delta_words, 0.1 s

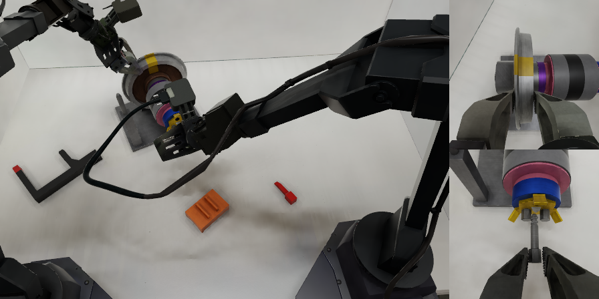R -93 580 431, -30 75 59, 89 0 45, 12. L -220 534 609, 44 87 21, 44 -1 -90, 23. Camera 715, -1 83 56, 100 1 0

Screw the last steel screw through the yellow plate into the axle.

R away 7 tipaway 0 close 12 L right 0 close 23
